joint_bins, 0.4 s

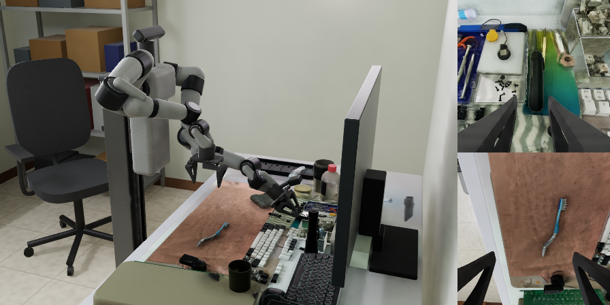R joints -55 73 -76 -141 -7 58 -58, 301 -184 173, -1 -2 -100, 100 1 -1, 89. L joints 11 -35 -8 -77 -30 33 11, 588 -27 33, 77 1 -64, 1 -100 0, 36. Camera 936 -1643 863, -33 88 -34, 93 35 0

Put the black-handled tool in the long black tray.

128 128 128 128 128 128 128 253 118 125 140 145 127 118 128 106
